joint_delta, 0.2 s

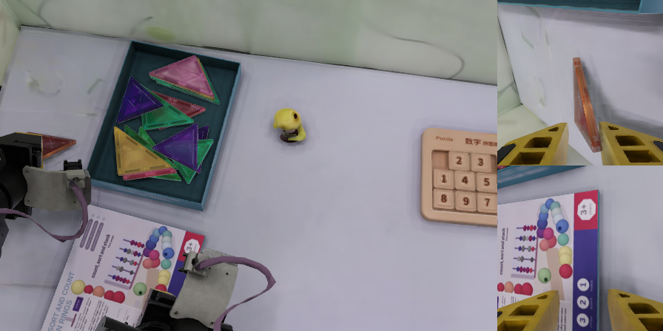R joints 77 95 53 -26 28 83, 154 92 59, 53 22 -82, -11 -94 -32, 33. L joints 23 85 29 8 16 108, 331 319 38, 70 -2 -72, -72 2 -70, 21. Camera 56 -2 817, 35 4 -94, 11 -99 0

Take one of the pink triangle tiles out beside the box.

R500500500500500500501 L515503466531513512501
